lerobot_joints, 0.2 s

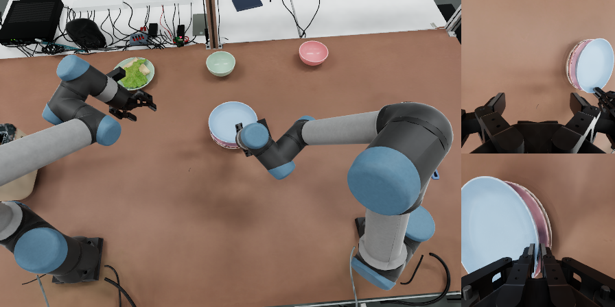R joints -138 -67 120 -167 -103 113, 384 -71 83, 44 9 -89, -85 -27 -45, 7. L joints -216 -89 121 -141 -109 -45, 446 267 224, 5 -45 -89, 9 -89 45, 85. Camera -169 -9 1077, 45 -1 -89, -7 -100 -2
{"right_j1.pos": -137.8, "right_j2.pos": -67.0, "right_j3.pos": 120.0, "right_j4.pos": -166.5, "right_j5.pos": -103.4, "right_j6.pos": 112.8, "right_grip.pos": 8, "left_j1.pos": -216.1, "left_j2.pos": -88.7, "left_j3.pos": 120.6, "left_j4.pos": -140.8, "left_j5.pos": -109.1, "left_j6.pos": -45.3, "left_grip.pos": 100}

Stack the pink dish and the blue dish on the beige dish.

{"right_j1.pos": -137.9, "right_j2.pos": -65.9, "right_j3.pos": 120.3, "right_j4.pos": -167.9, "right_j5.pos": -103.4, "right_j6.pos": 112.7, "right_grip.pos": 0, "left_j1.pos": -216.1, "left_j2.pos": -88.7, "left_j3.pos": 120.6, "left_j4.pos": -140.8, "left_j5.pos": -109.1, "left_j6.pos": -45.3, "left_grip.pos": 100}
